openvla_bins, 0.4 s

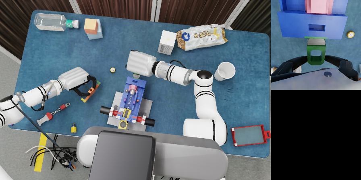R 13 -95 1027, 3 3 100, -98 -20 4, 31, tips -10 74 129, -9 127 135, -15 88 81, -33 87 76, -52 92 73. L -184 4 1041, 52 55 66, 60 -78 18, 24, tips -7 74 137, -6 122 144, 6 89 89, 23 90 84, 42 97 82. Camera 1105, 0 -21 -98

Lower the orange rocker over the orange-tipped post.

128 132 127 127 128 131 43 128 128 128 128 128 128 128 128 128 128 128 128 128 128 128 149 143 95 115 126 134 0 128 128 128 128 128 128 128 128 128 128 128 128 128 128 128
